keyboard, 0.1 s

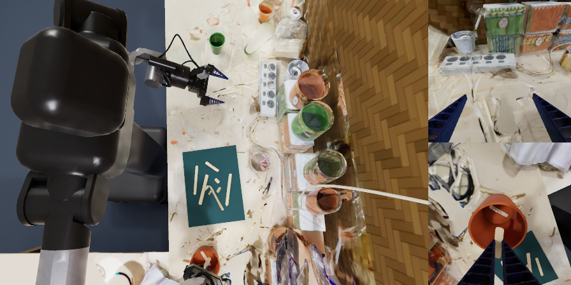R -33 956 -245, 1 100 0, -91 1 41, 12. L 41 1018 416, 94 30 -16, -16 -3 -99, 103. Camera 1102, 0 98 19, 100 0 0

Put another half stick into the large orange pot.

R> f8 x12
